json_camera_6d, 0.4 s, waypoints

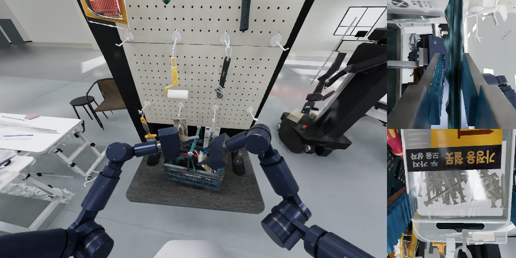R 37 148 624, -64 44 63, -30 61 -73, 61. L 13 46 577, 97 -17 19, 0 -74 -68, 12. Base. Head 0 40. Camera 727, 1 -77 -64
{"right": {"position": [0.037, 0.148, 0.624], "rotation": [0.710, 0.654, 0.260, -0.296, 0.612, -0.733], "gripper": 0.061}, "left": {"position": [0.013, 0.046, 0.577], "rotation": [-0.261, -0.654, 0.710, 0.003, -0.736, -0.676], "gripper": 0.012}, "base": [0.000, 0.000, 0.000], "head": [0.000, 0.698]}

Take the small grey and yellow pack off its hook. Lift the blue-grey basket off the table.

{"right": {"position": [0.021, 0.169, 0.647], "rotation": [0.766, 0.605, 0.215, -0.281, 0.617, -0.735], "gripper": 0.020}, "left": {"position": [0.013, 0.046, 0.577], "rotation": [-0.261, -0.654, 0.710, 0.003, -0.736, -0.676], "gripper": 0.000}, "base": [0.000, 0.000, 0.000], "head": [0.000, 0.697]}
